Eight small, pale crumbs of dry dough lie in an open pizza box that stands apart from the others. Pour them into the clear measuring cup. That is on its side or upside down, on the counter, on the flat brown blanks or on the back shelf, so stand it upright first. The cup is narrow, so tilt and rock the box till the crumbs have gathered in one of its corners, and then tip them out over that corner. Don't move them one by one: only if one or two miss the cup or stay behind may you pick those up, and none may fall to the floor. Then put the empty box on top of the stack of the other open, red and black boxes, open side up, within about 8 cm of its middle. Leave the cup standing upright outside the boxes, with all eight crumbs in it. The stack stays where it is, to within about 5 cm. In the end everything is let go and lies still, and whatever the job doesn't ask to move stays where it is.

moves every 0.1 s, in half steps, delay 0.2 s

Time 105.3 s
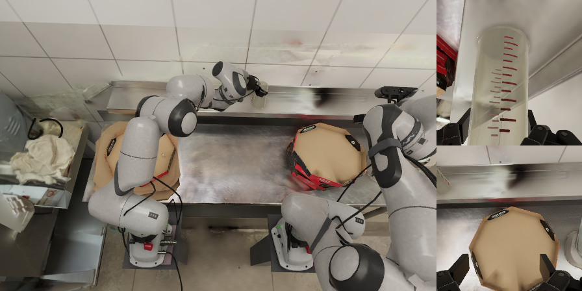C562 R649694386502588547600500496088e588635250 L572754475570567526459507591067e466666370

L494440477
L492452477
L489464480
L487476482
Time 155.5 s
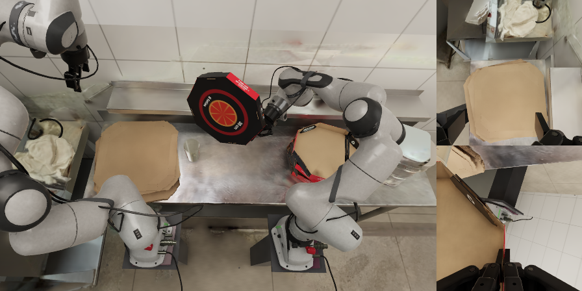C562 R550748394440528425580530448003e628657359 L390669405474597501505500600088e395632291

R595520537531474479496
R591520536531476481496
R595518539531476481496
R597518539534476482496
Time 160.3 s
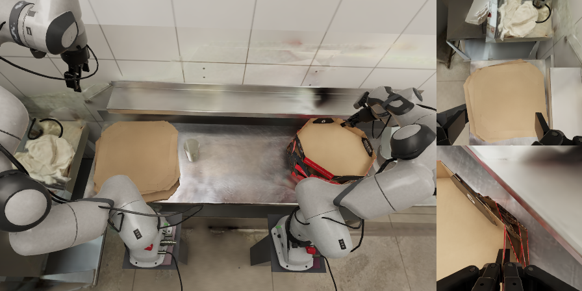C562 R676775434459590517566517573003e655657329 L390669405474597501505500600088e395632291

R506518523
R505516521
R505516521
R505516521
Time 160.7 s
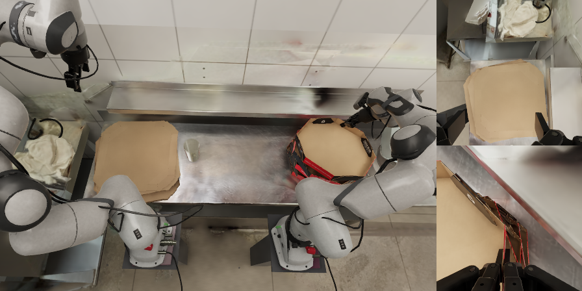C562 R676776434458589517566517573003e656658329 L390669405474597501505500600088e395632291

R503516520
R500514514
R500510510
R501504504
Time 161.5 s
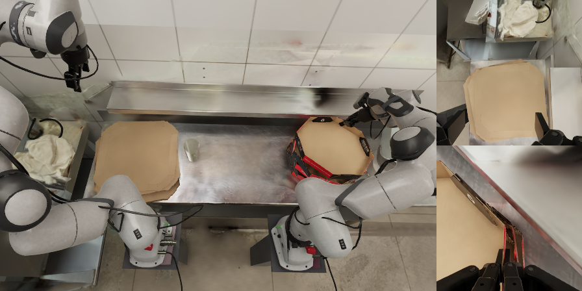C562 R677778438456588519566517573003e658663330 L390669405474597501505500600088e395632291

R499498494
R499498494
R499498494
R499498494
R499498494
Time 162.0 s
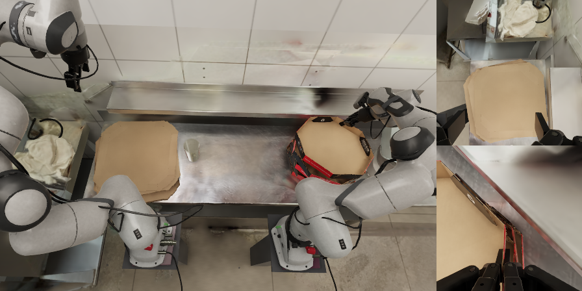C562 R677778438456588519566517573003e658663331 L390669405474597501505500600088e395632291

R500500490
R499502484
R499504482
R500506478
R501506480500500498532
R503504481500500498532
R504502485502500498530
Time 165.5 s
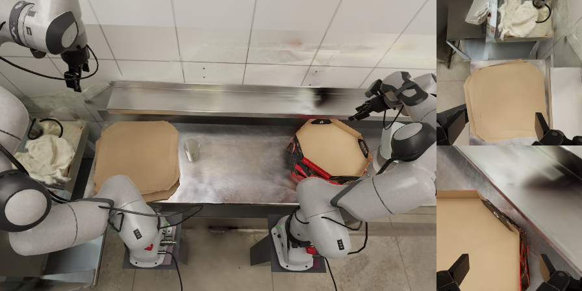C562 R677753434458589518566516573088e650648325 L390669405474597501505500600088e395632291

R503500506
R503500506
R503502506
R503502506
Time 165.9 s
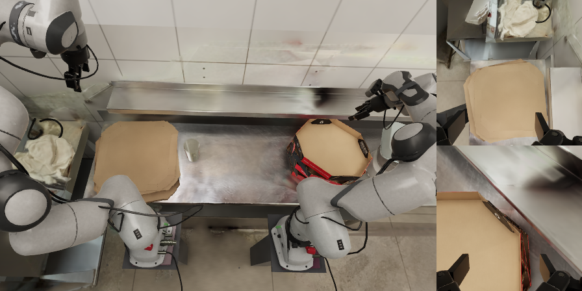C562 R677752434458589518566517573088e650648325 L390669405474597501505500600088e395632291

R501502504
hold
hold
hold
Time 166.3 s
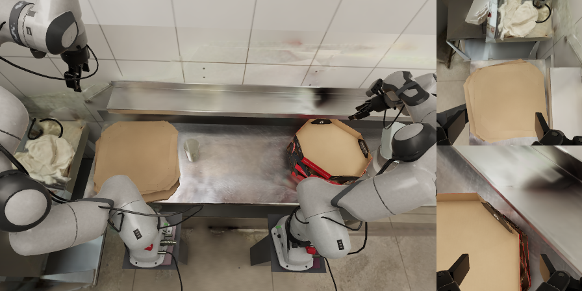C562 R677752435457588519567517573088e650648325 L390669405474597501505500600088e395632291

hold
hold
hold
hold
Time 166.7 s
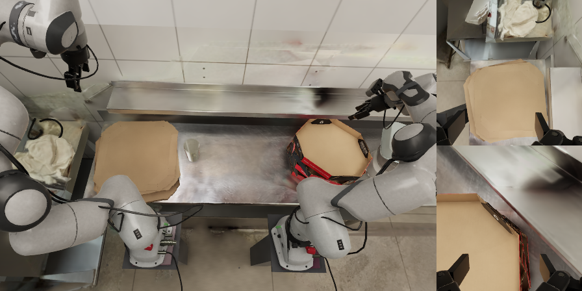C562 R677752435457588519567517573088e651649325 L390669405474597501505500600088e395632291

hold
hold
hold
hold
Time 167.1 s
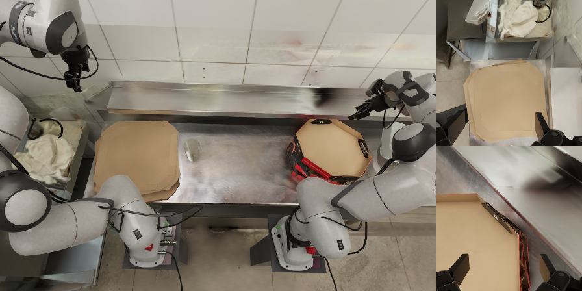C562 R677752435457588519567517573088e651649325 L390669405474597501505500600088e395632291

hold
hold
hold
hold
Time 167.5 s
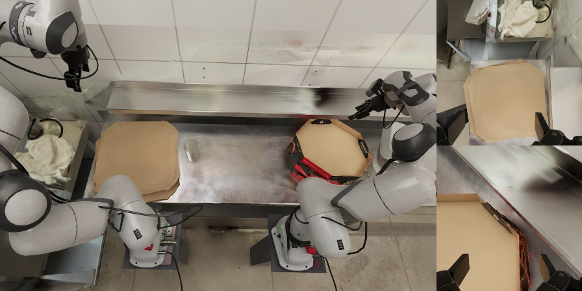C562 R677752435457588519567517573088e650649325 L390669405474597501505500600088e395632291

done
